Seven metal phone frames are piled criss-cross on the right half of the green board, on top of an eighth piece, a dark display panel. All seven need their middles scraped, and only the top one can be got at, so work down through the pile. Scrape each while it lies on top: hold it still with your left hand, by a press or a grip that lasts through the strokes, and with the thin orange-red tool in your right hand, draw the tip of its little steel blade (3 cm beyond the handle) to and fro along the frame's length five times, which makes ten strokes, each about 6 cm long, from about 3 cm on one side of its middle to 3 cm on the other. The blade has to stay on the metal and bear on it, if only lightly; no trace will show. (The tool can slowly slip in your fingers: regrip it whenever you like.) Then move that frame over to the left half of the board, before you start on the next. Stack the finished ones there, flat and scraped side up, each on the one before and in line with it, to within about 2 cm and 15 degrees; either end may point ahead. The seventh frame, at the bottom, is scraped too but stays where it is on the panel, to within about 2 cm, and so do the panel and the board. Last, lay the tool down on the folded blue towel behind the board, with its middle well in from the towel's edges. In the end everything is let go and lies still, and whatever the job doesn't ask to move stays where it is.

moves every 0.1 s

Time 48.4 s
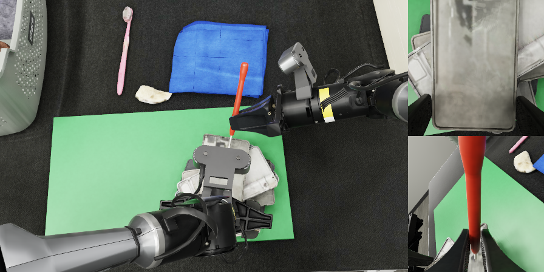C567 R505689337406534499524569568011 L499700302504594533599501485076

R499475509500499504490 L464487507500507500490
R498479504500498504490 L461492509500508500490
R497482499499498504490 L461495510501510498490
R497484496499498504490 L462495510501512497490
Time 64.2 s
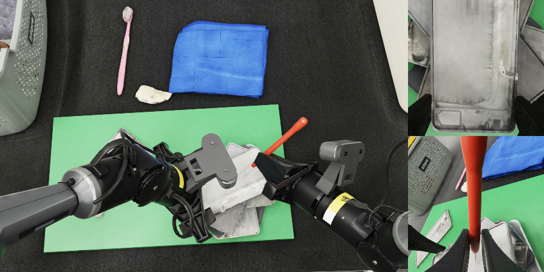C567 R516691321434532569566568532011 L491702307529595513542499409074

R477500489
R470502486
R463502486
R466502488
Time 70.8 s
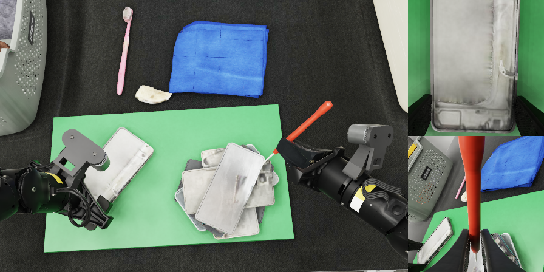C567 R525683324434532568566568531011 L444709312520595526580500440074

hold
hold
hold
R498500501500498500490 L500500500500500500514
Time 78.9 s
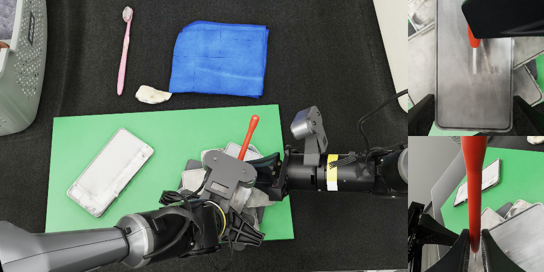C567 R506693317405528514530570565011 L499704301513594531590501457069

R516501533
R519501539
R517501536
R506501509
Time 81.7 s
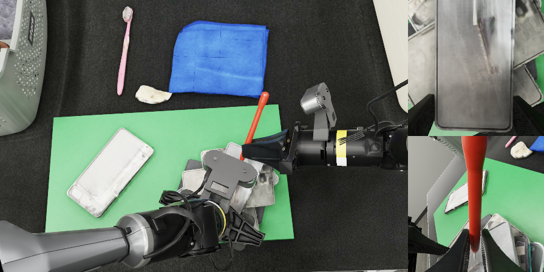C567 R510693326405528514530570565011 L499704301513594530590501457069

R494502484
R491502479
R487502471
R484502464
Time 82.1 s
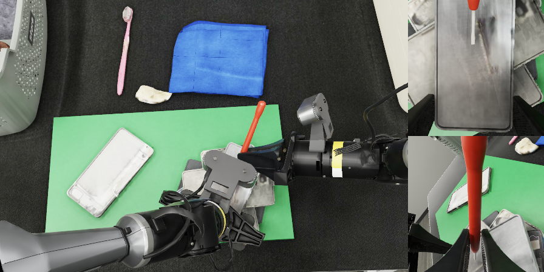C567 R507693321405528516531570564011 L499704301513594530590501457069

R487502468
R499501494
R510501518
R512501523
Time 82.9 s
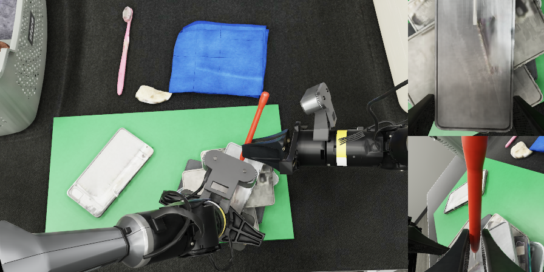C567 R510693326405528514530570565011 L499704301513594530590501457069

R494502484
R491502479
R487501471
R484502464
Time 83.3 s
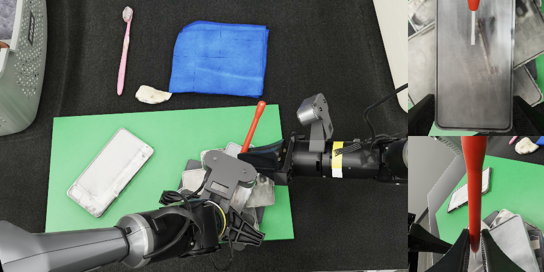C567 R507693321405528516531570564011 L499704301513594530590501457069

R487502468
R498501493
R508501514
R512501523
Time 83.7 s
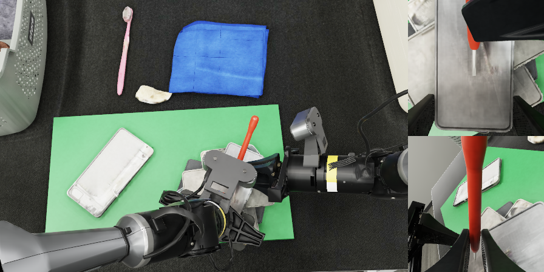C567 R505693317405528514530570565011 L499704301513594530590501457069

R511501521
R510501521
R510501520
R510501521
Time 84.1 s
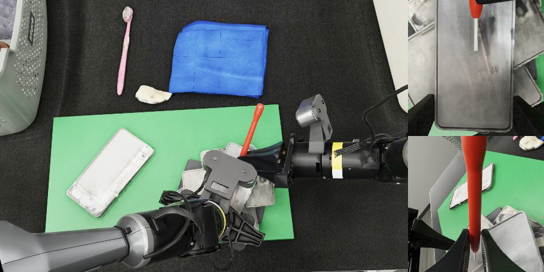C567 R508693321405528513530570565011 L499704301513594530590501457069

R509501520
R508501518
R508501516
R508501516
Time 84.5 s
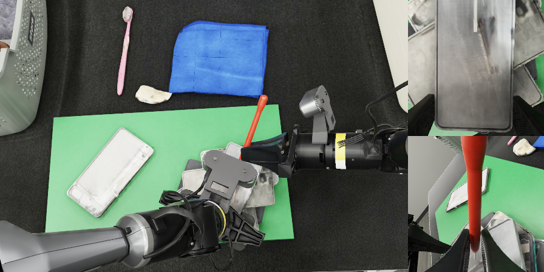C567 R509693325405528513530570565011 L499704301513594530590501457069

R508501516
R507501515
R506501512
R505501509
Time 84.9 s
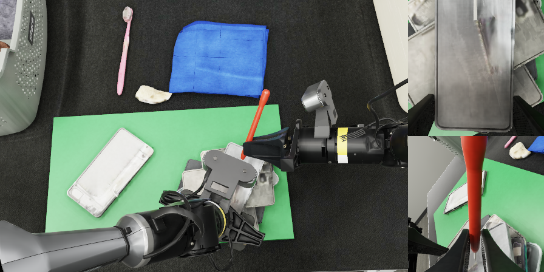C567 R510693327405528513530570564011 L499704301513594530590501457069

R504501508
R504501508
R504501507
R503501506
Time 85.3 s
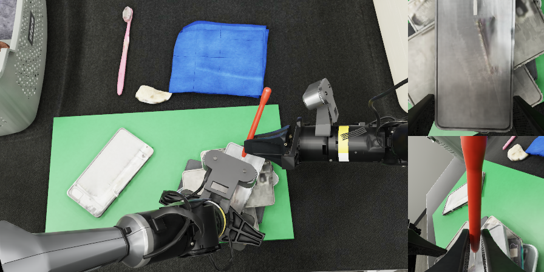C567 R511693328405528514530570564011 L499704301513594530590501457069

R502501504
R501501502
hold
hold
R502492503
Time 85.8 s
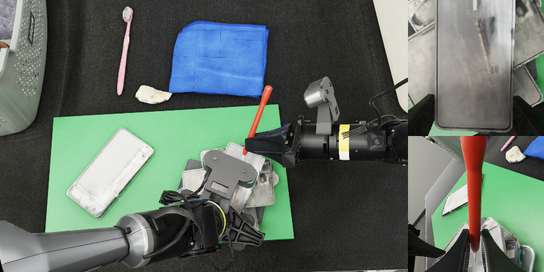C567 R511693329405528514531570564011 L499704301513594530590501457069

R503482505
R505476510 L495491501
R506472513 L490483503
R503472511500498504490 L476484506500501500490
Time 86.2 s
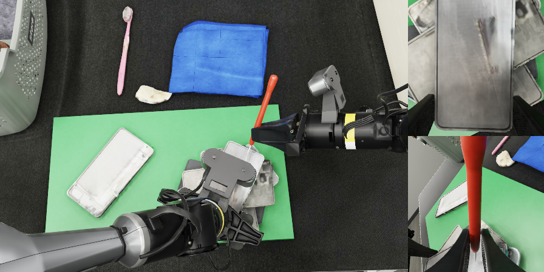C567 R514690333407533516535569564011 L498702301513594531590502456069

R500476507500498504490 L465488507499503500490
R499480504500498504490 L459494508499504500490
R497482499500498505490 L460496509500506498490
R496483497500498505490 L462496509500506497490
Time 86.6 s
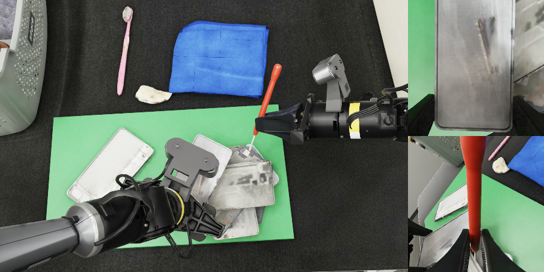C567 R515689336407533516536569564010 L483701304511595529588503453069

R495483496501497505490 L464496509501507497490
R494483495501497505490 L464496509501507497490
R494483495500498505490 L463496510501507497490
R494484495500498505490 L464496510501506496490
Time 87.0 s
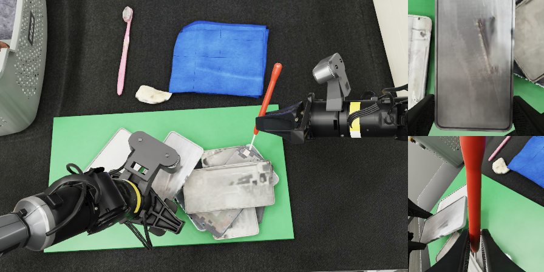C567 R515689336407534516536568564010 L471700306513595527585503448069

R495485495500498505490 L463496510501506497490
R496489496500498504490 L463497510502507497490
R497493497 L464497511502507497490
R498497499 L466500511502505497490
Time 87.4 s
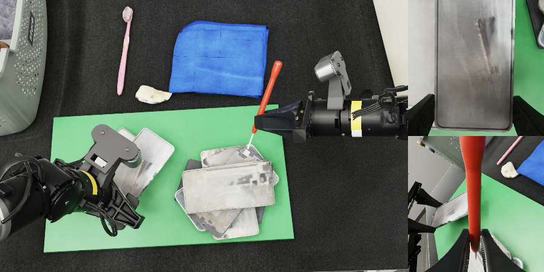C567 R515685335406530514532570564010 L456701309517596524581501442069

L470502510502503497490
L475503509503502498490
L480503508503501498490
L485501507503501498490
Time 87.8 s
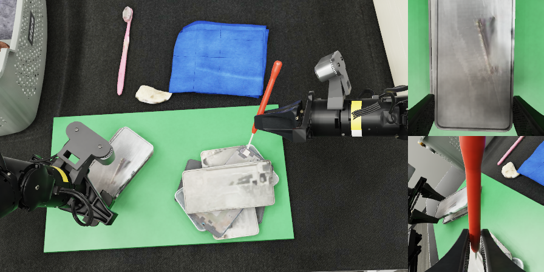C567 R515685335406530514532570564010 L447702311518595523580499440069

L491504506503500498490
L496506505503500499490
L498508504
L499510503
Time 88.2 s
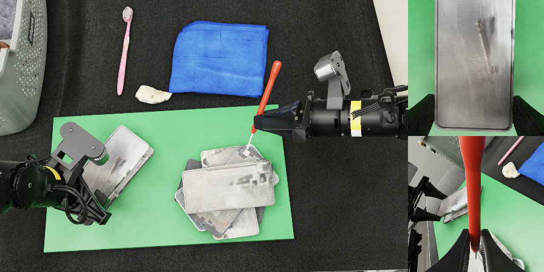C567 R514685335406530514531570564010 L445704312519595525579500439069

L499510502
L499510502
L499509502
L499506502
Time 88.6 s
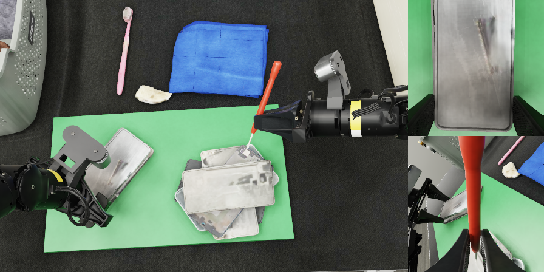C567 R514685335406530514531570564010 L445707312520595525579500438069

L499504502
L499502502
L499502502
L499502502
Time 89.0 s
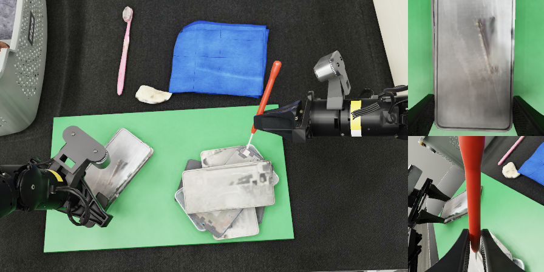C567 R514685335406530514531570564010 L445707312520595525579500439069

L499502502
L499502501
hold
hold
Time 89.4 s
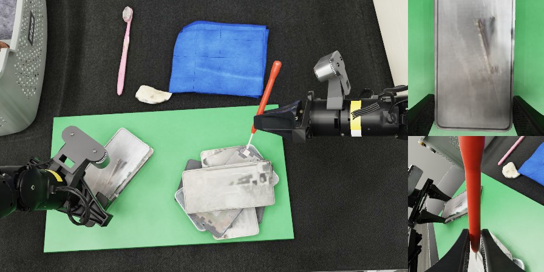C567 R514685335406530514531570564011 L445707312520595526580500439069

hold
hold
R501500498500502500490 L500500500500500500514
R502501497501504499490 L500500500500500500513
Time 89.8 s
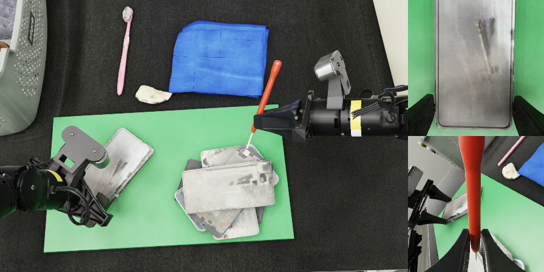C567 R514685335406529514532570564011 L445707312520594526580500439071

R504502493501508498490 L500498500500500500509
R506505489501510497490 L500496500
R507507488500512497490 L503486500
R507507488501513497490 L505476500
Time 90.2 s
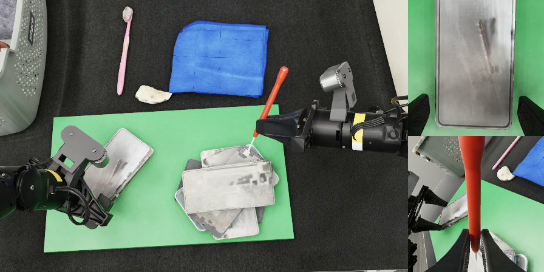C567 R515684333408530525539569561011 L445706312520595526580500440080

R507507488501513496490 L518474500500508500500
R507507488501513496490 L530478500500516500500
R508507488501513496490 L539484500500521499500
R508508488500513496490 L542488499500524500500
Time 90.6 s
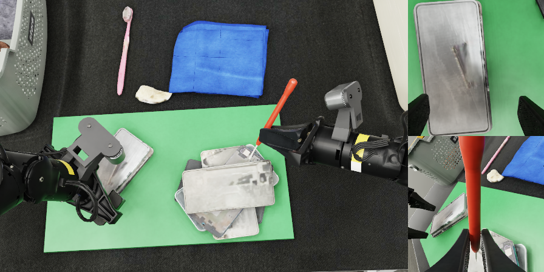C567 R517685329413532539549567556011 L453700313523594523570500428080

R508508488500513496490 L544492498500524500507
R508508488500513496490 L544495496499524500507
R509508488500513496490 L544495496499524500507
R509508488500513495490 L544496496499524500500
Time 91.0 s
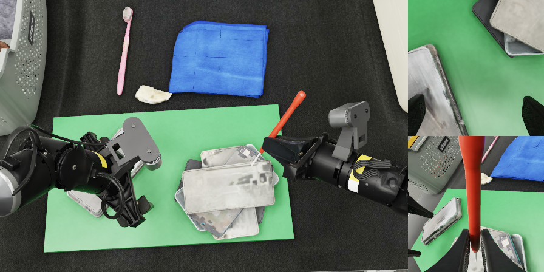C567 R519686326421533551558565548011 L467699313529594516549500413089

R510508487500513495490 L544497496499524500505
R510508487500513495490 L544497496499524500500
R510508487500513496490 L544498496499525500500
R510508487500513496490 L544498496499525500500
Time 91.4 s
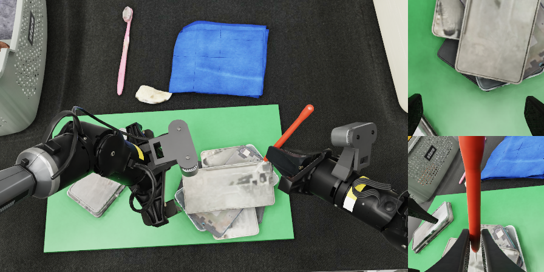C567 R520686323429535561566563541011 L479699313532594509528500404093

R510507489500511496490 L538499495499519500500
R509506491500508496490 L533498495499513500500
R507505495500505497490 L521498495499507500500
R504504496 L511497496499504500500
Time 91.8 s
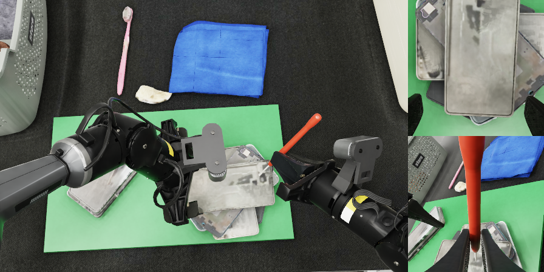C567 R522687321437536569572561533011 L490700313533594504511500401093

R503504496 L504497497
R502504496 L503497497
R502504495 L503497498
R502504496 L503497498
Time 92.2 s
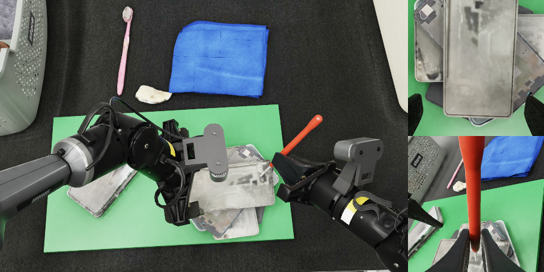C567 R523688320438537569572560533011 L490700312533594504511500401093

R501503497 L502497498
R500502499 L501498498
hold
hold
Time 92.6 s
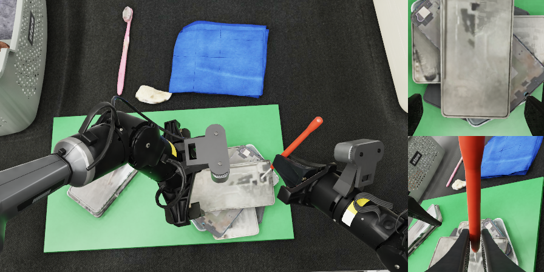C567 R523688320438538569573560533011 L491700312533594503510499401093

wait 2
R496505499 L501505500
R493508499 L502509499
R493507499 L501510499
R495506501 L501512499
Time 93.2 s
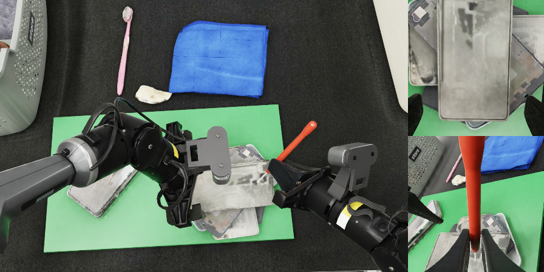C567 R521690319437538568573560534011 L491701311533594502509499400093

R494505501 L500512499
R494506501 L500513499
R494505502 L499512499
R496502503 L499512499
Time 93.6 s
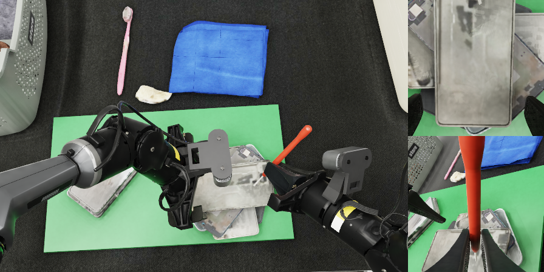C567 R520693318438539568573560533011 L491703311533594502509499400093

R497499503 L499513499
R498498504 L499510499
R498498504 L499508499
R498498504 L499505499
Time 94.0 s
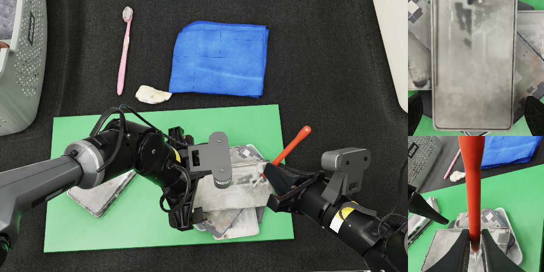C567 R520693318438539568573560533011 L492705311533594502509499400093

R498497504 L498504500
R498497503 L498504499
R499498502 L498504499
L498504500
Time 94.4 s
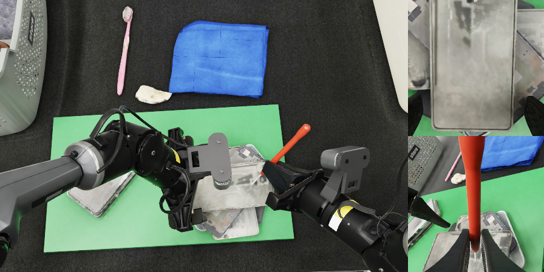C567 R519693319437538568573560533011 L491706311533594502509499400093

L499503500
hold
hold
hold
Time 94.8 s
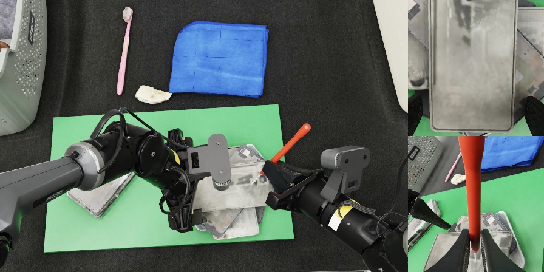C567 R519693319438538568573560533011 L491706311533594502510499400093

hold
R499507500 L500500500500500500468
R498513500 L500500500500500500468
R498511500 L500500500500500500481
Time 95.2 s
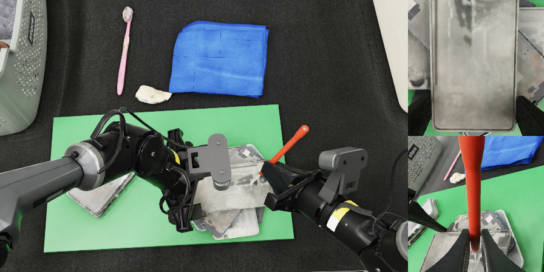C567 R519694319437537569572560534010 L491706311533594502510499400076

R499506499 L500500500500500501486
R501505498 L500500500500500500486
R501506498 L500500500500500500486
R502506498
R502506498
R502505498
R502505498
R502505498
R501505498
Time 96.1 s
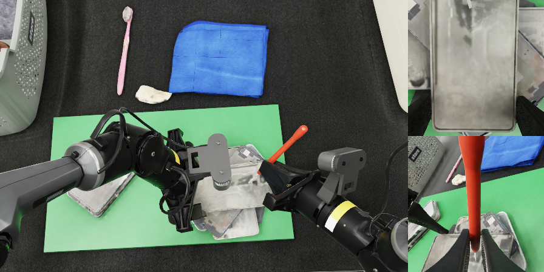C567 R518694319437535569572560535010 L491706311533594502510499400076

R501504498
R501504498
R501504498
R501504498
R501503499
R501503499
R501503499
R501502499
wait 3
R486501498
R471501497
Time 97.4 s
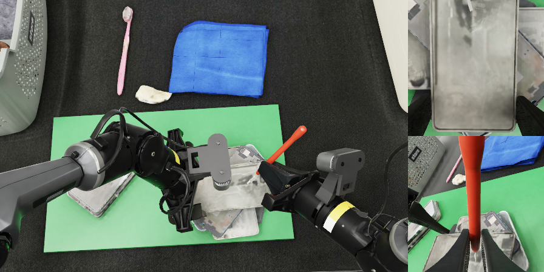C567 R517694319437536569572561534010 L491706311533594502510499400076

R468501496
R464501497
R460501496
R464502496
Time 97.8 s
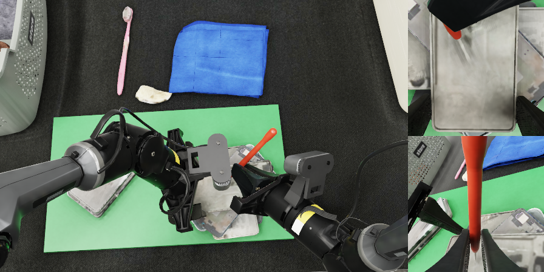C567 R505694318437536569572560534011 L491706311533594502510499400076

R492501499
R520502501
R528502501
R537501502
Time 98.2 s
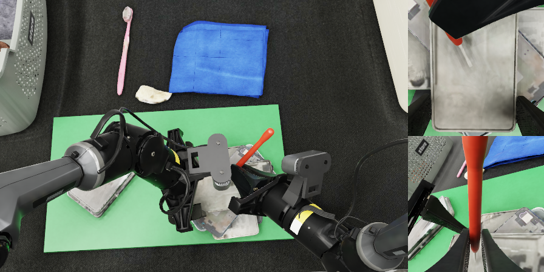C567 R507694318436536568571561535011 L491706311533594502510499400076

R543500503
R539500503
R510500500
R482500497
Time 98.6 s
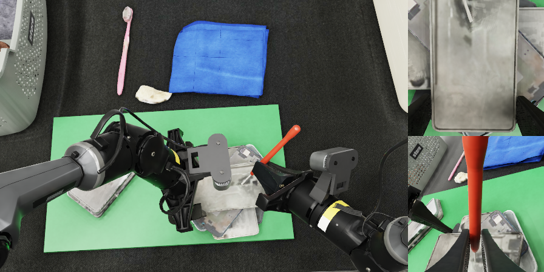C567 R515694319437536569572561534011 L491706311533594502510499400076

R475500497
R466500496
R460501496
R464502496
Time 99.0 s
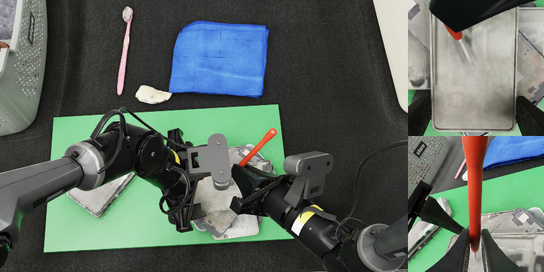C567 R505694318437536569572560534010 L491706311533594502510499400076

R493501499
R520502501
R528501501
R537501502
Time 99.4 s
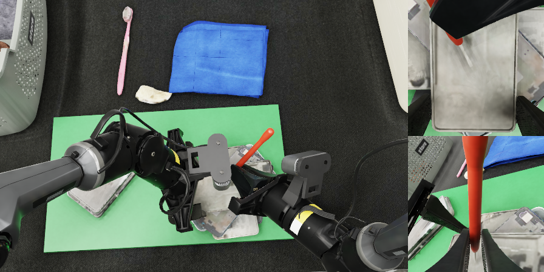C567 R507695318436536568571561535010 L491706311533594502510499400076

R543501504
R539500503
R510500500
R483500497
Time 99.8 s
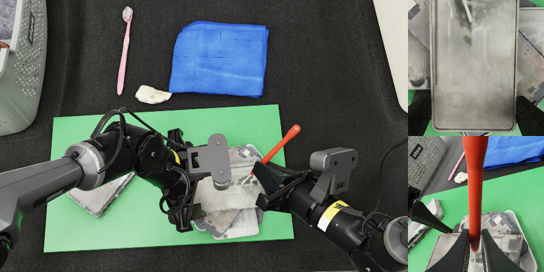C567 R516695319436536568571561535010 L491706311533594502510499400076

R475499498
R466500497
R460501496
R464501496
